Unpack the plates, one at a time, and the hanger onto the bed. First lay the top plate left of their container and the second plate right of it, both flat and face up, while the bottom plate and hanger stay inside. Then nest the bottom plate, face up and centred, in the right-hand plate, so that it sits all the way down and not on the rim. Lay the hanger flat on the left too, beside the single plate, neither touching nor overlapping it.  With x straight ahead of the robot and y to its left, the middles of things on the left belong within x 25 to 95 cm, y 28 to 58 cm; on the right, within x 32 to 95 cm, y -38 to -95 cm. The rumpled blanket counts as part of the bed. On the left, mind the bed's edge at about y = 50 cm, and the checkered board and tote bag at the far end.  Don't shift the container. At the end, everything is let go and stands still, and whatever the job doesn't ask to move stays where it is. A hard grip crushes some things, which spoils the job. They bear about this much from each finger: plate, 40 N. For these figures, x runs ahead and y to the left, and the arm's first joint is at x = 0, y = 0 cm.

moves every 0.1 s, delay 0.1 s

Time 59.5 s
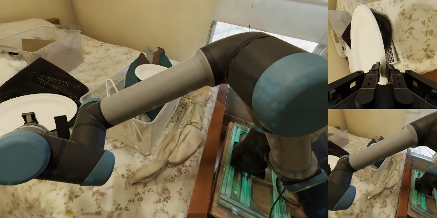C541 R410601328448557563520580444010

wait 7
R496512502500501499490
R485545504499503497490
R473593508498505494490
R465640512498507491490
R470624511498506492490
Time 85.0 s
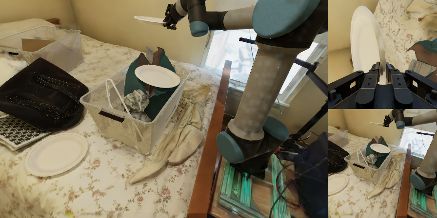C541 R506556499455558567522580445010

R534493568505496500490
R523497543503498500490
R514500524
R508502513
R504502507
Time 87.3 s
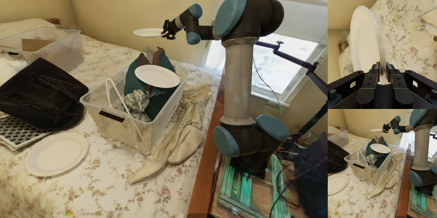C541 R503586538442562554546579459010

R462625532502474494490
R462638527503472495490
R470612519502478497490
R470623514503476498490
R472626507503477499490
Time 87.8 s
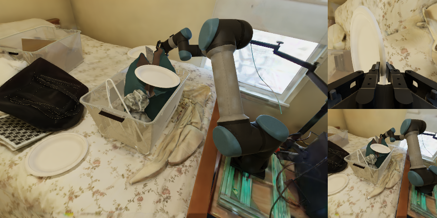C541 R492623548434564539560576475010

R478599503502482499490
R479598499503482500490
R482587496502484500490
R485571495502487500490
R489551495501491500490
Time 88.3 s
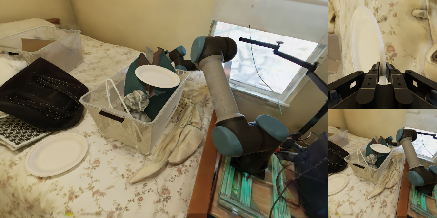C541 R486654550428564527564576489010

R493532495501494500490
R495517496500497500490
R496509497
R497505498
R497503498
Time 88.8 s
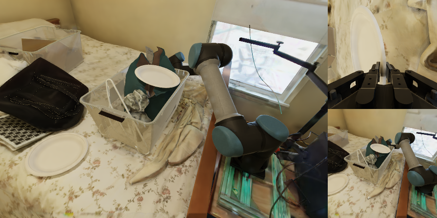C541 R485663549427564523564576494010

R497502498
R498501498
hold
hold
hold
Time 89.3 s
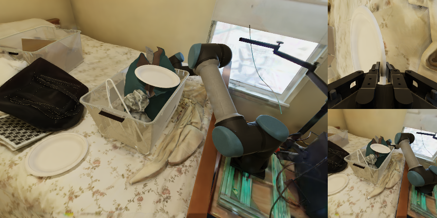C541 R484664549426564522564576494010

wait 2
R501505501
R502511501501501500490
R502512501
R502512502
R502510502
R501508502
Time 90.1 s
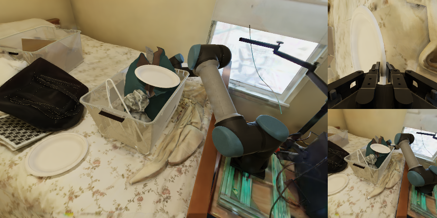C541 R484666548426564523564576494010

R501505502500501500514
R501503502500501500510
R501501502500501500510
R501500502500500500510
R501500502500500500507
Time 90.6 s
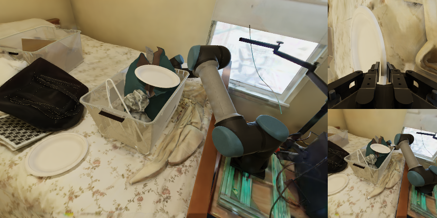C541 R484668549427564523564576494017

hold
hold
hold
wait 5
R504499499500501497500
R508498498499501494500
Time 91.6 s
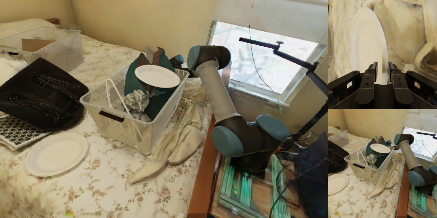C541 R484668549427564523564576494020

R512498497499501491500
R514495496498501489500
R515494495498501488500
R515493495498501488500
R511493495499501491500
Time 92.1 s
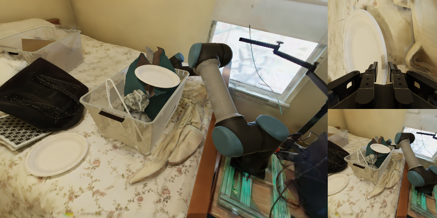C541 R488669549433571523571570491020

R511490495499501491520
R511487495499501491520
R509482494499500491520
R507477494499500491520
R505474494499500492510
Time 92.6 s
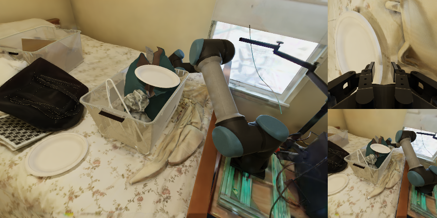C541 R493667548440577522577563489035

R503473494499500493500
R501478495499500495500
R499483496500500497500
R498488497
R498491498
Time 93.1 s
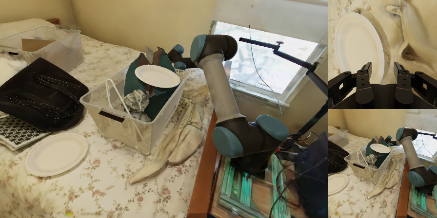C541 R494662547446581521581557488040

R497493498
R497494498
R497495498
R498496498
R499498499
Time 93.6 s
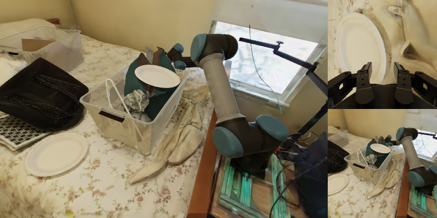C541 R494660546446581521581557488040

hold
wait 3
R506493501499503500500
R520471500497509500500
R540440498494518501500
R562409492491529502500
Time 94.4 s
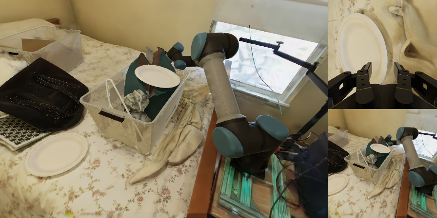C541 R495657546446582522581557486040

R581385483488537503500
R569405484490531503500
R575402474490534503500
R576407467490535504500
R574413462491534504500
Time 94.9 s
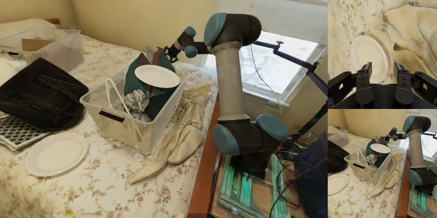C541 R514628542453583530570556456040

R562429465492529503500
R544452474495520502500
R527472484497512501500
R516486492498507501500
R509494497499504501500
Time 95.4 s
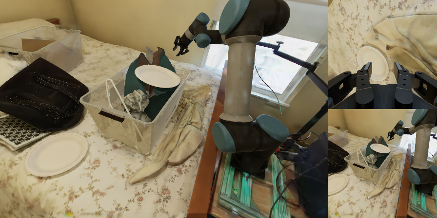C541 R530609533459584536554554436040

R506498499
R504500500
R503501500
hold
hold
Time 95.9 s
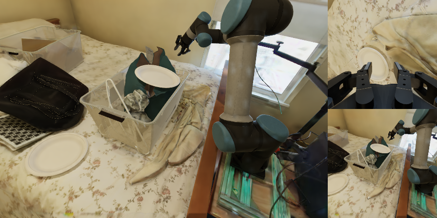C541 R532608532459584537552554434040

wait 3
R496499496
R487496485498501499500
R473492466497504499500
R458486443495507498500
R445482417494510497500
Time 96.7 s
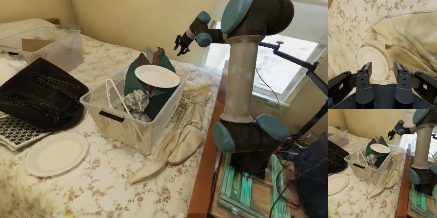C541 R530607529460584536551553433040

R436478393494513497500
R449482410495511498500
R449481395495513498500
R452481381496514498500
R463485402497512498500
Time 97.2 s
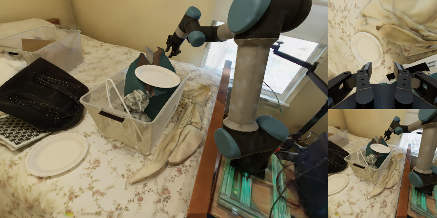C541 R513601502466587536544548424040

R465485385498514498500
R472485373499516499500
R480489397499513500500
R486489385500515500500
R494491379501516501500
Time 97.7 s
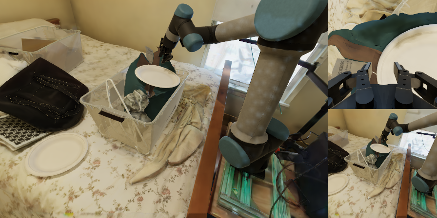C541 R503597468473588538532546417040

R501492371502517502500
R504495398502513502500
R510497402503513503500
R515499411504512504500
R518500416504512504500
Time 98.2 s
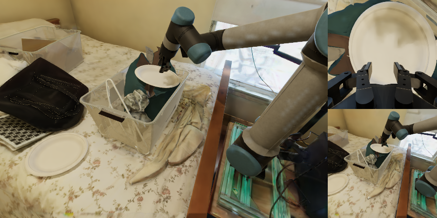C541 R503594435478587543518547414040

R519501427504511504500
R516501444503508503500
R511501463502505502500
R507501479501503501500
R503501489
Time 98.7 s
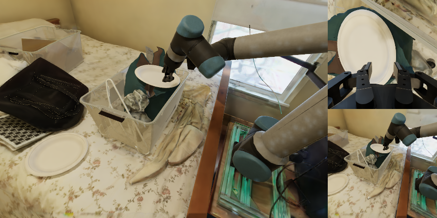C541 R508594415479585549508551414040

R501501494
R500501496
R500501497
R500501498
hold
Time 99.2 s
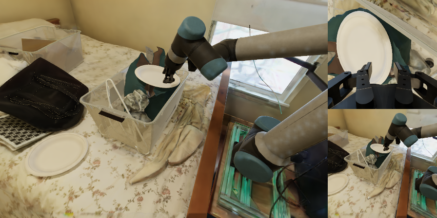C541 R508594413479585549507551414040

hold
hold
hold
R500504497505501502486
R500507493510502504486
R500510489514502505486
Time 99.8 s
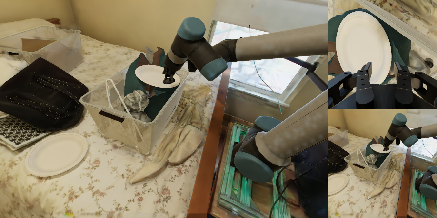C541 R508595413479584550507552415040

R499514492516503505490
R498517496516502505495
R497520500515502504500
R496522503514502503500
R496519504511502503500
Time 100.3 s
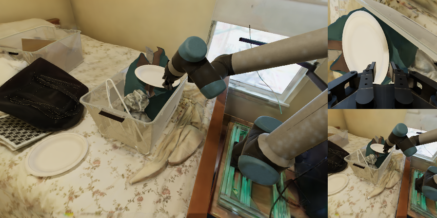C541 R508599411477574563502565424026

R496519506512502502500
R495518507513503503500
R495519509514503503500
R495518509513503502500
R496516510510502502500
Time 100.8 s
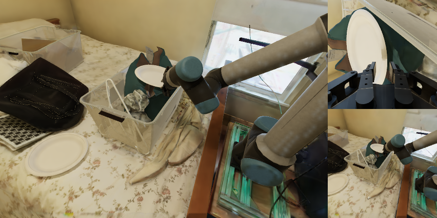C541 R507605413477565573498574433026

R496514510507501501500
R496512511504500501500
R496510511
R497509511
R497508511
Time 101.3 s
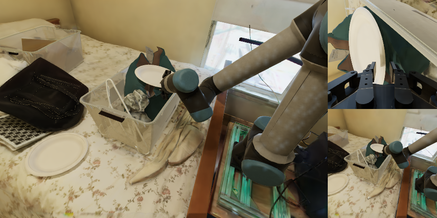C541 R505608416477559577497579439026

R498507510
R498507510
R498505508
R498504508
R498503507
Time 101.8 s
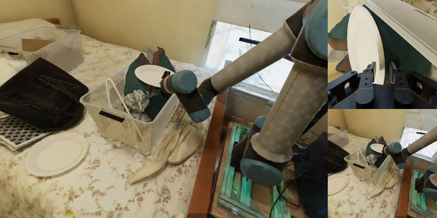C541 R505611418477559577497579439026

R497503508
R497502507
R498501506
R498501505
R498500504500501500474
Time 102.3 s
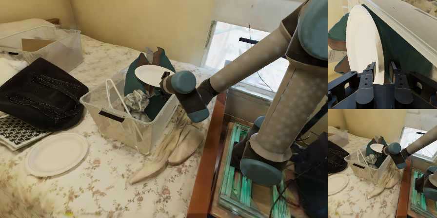C541 R505612419477559577497579439026

R498500504500501500474
R498499504500501500474
R499499503
R499499502500500500484
R500500501500500500488
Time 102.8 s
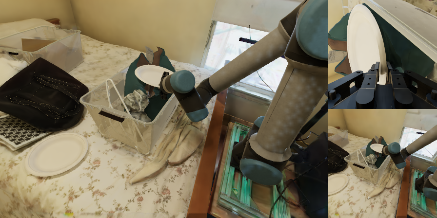C541 R504612420477559578497579439012

R500501500500500500488
R500501500500500500488
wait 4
R501494499
R501488499
R501489499
R500490499
R500493500
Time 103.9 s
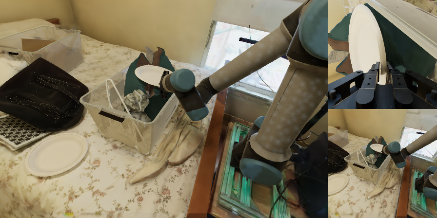C541 R504610420477559578497579439011

R500495500
R500496500
R500497500
R500497500
R500498500
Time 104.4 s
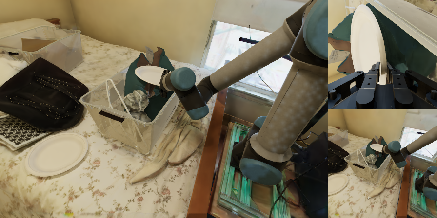C541 R504609420477559578497579439011

hold
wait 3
R499494499
R497476496
R497453492
R499432487
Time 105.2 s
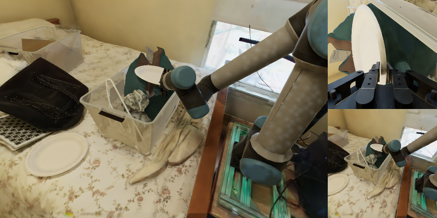C541 R504607420477559578497579439010

R503422484
R505429484
R505448487
R504467491
R502482494
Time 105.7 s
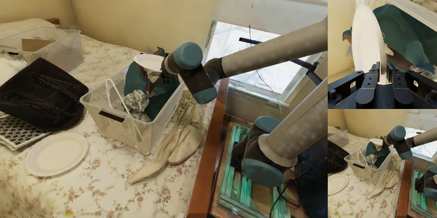C541 R505588416477559577497579439010

R501491497
R500496498
hold
hold
R499503501
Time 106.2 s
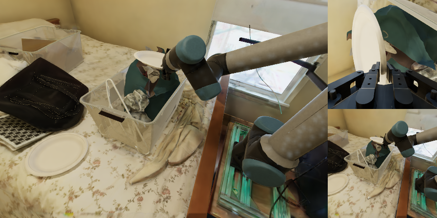C541 R505584415477559578497579439010

R499503501
R500503501
R500503501
R500503501
R501503500
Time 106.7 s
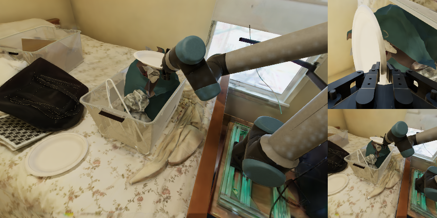C541 R505584415477559578496579439010

R501502500
hold
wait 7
R500497506
R500491521499500500490
R502481544
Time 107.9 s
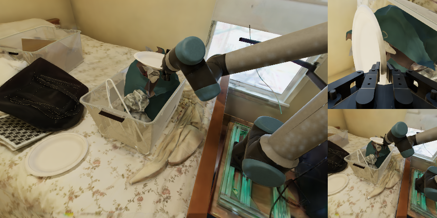C541 R505584415477559577497579439010

R506469570498499500490
R513455596
R525442616
R523451595
R535443602501499500490
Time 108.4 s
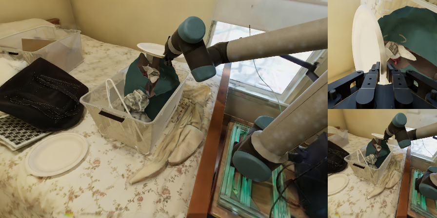C541 R508576437477561576498578437010

R547437605503498500490
R540448583503498500490
R550442585505498500490
R555441580506498499490
R556443573506498499490
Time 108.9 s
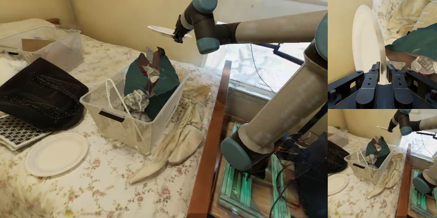C541 R520560465476560577499579438010

R549451559506499499490
R535465540504499499490
R521477523503500500490
R511486512
R505492506
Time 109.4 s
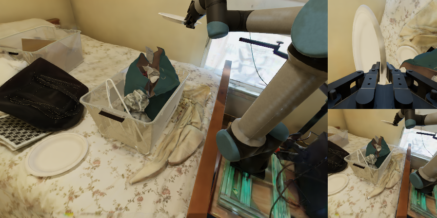C541 R533548481476556579500581442010

R502494503
R500496502
R500496501
R499497501
R499499500
